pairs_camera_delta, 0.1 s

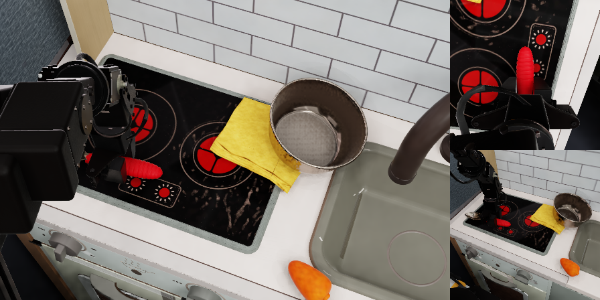R -123 15 683, 1 52 86, -23 84 -50, 20. Camera 610, 0 -52 -85

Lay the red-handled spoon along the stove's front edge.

position x=+0 y=-7 z=-12 rotation rx=-0.1 ry=-0.3 rz=-0.4 grip=-20
